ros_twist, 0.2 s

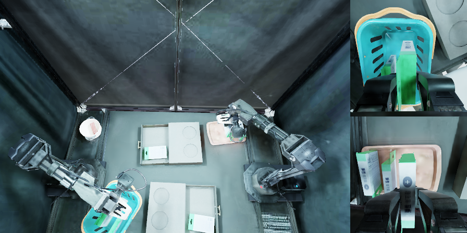R 275 -281 144, -1 -3 -100, -12 99 -3, 17. L -143 231 241, -1 -1 -100, -48 -88 1, 16. Camera -176 11 1138, 45 -1 -90, 2 -100 1

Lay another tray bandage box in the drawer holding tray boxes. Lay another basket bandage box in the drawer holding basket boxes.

right_twist: {linear: {x: 0.005, y: -0.004, z: 0.000}, angular: {x: 0.00, y: 0.00, z: 0.00}}
right_gripper: {position: 0.011}
left_twist: {linear: {x: 0.000, y: 0.000, z: 0.000}, angular: {x: 0.00, y: 0.00, z: 0.00}}
left_gripper: {position: 0.011}
